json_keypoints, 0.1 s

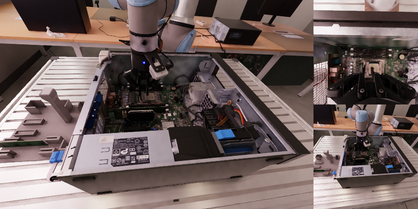R 317 -61 59, 0 0 -100, 0 100 0, 25. Camera 689 -77 389, -67 13 -73, 12 99 7
{"arm": {"points": [316.6, -61.0, 178.8, 317.0, -83.9, 58.9, 316.8, -39.1, 58.8]}}

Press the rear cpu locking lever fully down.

{"arm": {"points": [321.2, -73.3, 195.4, 318.5, -97.7, 77.5, 318.4, -77.6, 75.1]}}
